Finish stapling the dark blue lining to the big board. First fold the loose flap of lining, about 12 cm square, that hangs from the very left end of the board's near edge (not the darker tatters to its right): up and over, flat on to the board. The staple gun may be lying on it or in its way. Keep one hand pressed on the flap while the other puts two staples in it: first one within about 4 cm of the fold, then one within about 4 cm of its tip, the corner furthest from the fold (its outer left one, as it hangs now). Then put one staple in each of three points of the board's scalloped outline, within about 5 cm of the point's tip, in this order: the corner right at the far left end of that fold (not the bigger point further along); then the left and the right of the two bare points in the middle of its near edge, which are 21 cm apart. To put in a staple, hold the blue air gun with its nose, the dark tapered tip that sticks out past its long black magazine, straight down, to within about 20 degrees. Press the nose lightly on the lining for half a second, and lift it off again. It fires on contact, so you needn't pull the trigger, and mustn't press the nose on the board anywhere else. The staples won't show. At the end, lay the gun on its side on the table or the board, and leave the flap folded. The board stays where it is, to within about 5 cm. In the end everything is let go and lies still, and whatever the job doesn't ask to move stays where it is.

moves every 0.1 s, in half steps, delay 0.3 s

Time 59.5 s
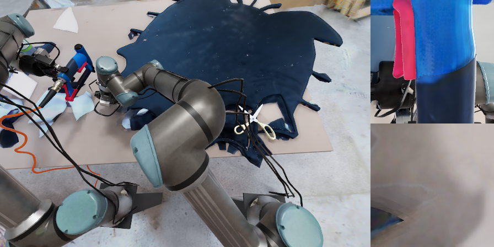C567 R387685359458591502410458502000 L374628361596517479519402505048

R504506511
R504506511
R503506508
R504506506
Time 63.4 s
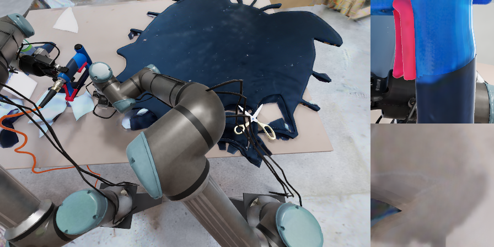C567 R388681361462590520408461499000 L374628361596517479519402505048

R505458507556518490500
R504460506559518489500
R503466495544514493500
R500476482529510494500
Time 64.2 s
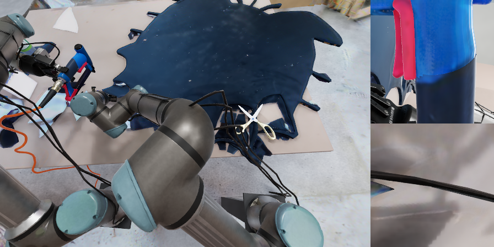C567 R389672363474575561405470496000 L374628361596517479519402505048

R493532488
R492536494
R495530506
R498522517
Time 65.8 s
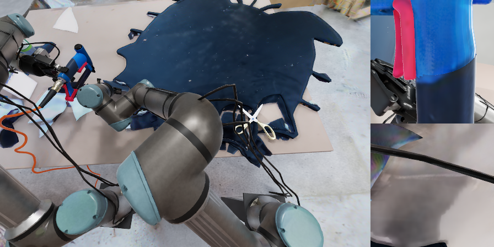C567 R396667372474573563405470495000 L374628361596517479519402505048

R536484527497484512500
R538488527497484512500
R538490527498484513500
R538492527498482513500
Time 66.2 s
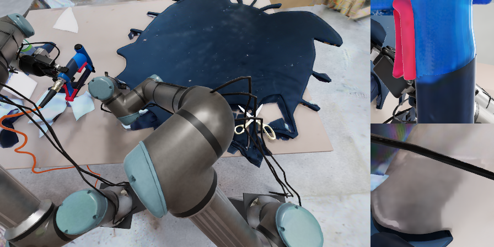C567 R401664376467573560406467490000 L374628361596517479519402505048

R530492521498486508500
R530496521498486508500
R530498521498486508500
R531502522497484510500
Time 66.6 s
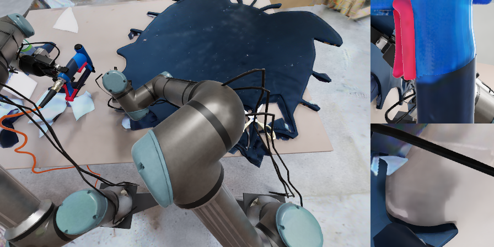C567 R405664379460572556409462484000 L374628361596517479519402505048

R535504524497484510500
R534504521497484510500
R534508521497484512500
R535512519497482512500
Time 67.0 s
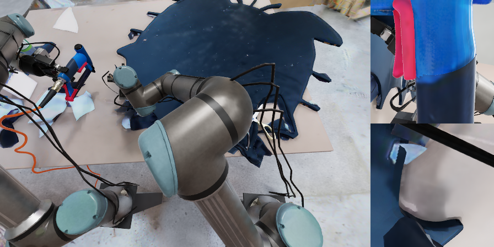C567 R409664382455572553411459479000 L374628361596517479519402505048

R534514521498482513500
R535518519498482513500
R530518517497484510500
R528522516497484510500
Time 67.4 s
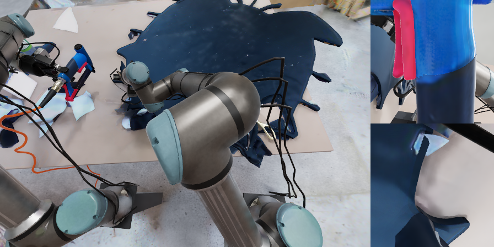C567 R414666385447570548415454473000 L374628361596517479519402505048

R527522513497484510500
R525524512497484510500
R525522512497484510500
R523522511497484510500
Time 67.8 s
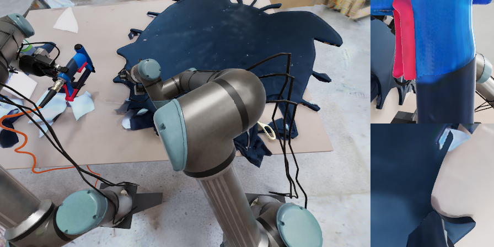C567 R417668387442568544419451468000 L374628361596517479519402505048

R518518509498486508500
R515516510497490505500
R513514509498494504500
R513514511
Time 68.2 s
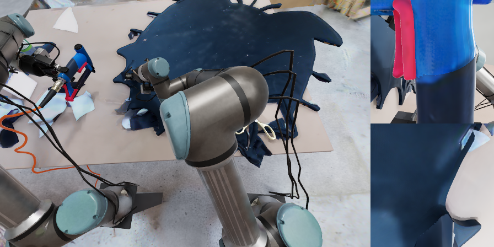C567 R420671389436566539423447464000 L374628361596517479519402505048

R511512510
R510510512
R508508511
R507504508
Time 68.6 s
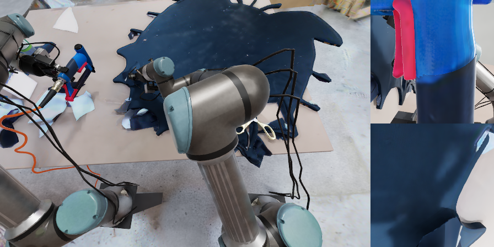C567 R422673390434565537425446462000 L374628361596517479519402505048

R504506506
R501506503
R499506502
R500506500
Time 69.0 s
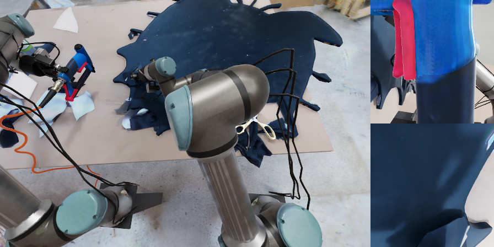C567 R423674392434565536425446462000 L374628361596517479519402505048

R500506500
R500506500
R498506499
R498506499
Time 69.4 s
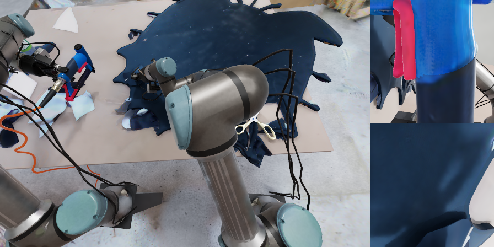C567 R423675392434565536425446462000 L374628361596517479519402505048

R498506499
R498506499
R498506499
R498506499
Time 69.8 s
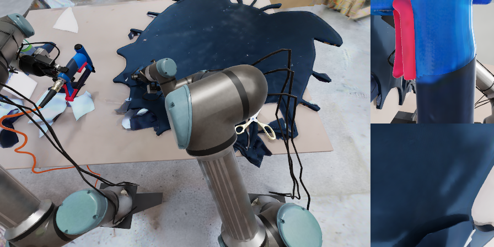C567 R424676392434565537425446462000 L374628361596517479519402505048

R498506499
R498506499
R498506499
R498506499
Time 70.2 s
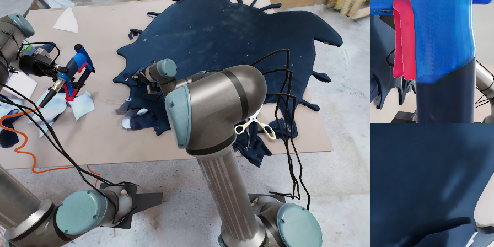C567 R424677392434565537425446462000 L374628361596517479519402505048

R499506497
R501506498
R501506498
R501506498
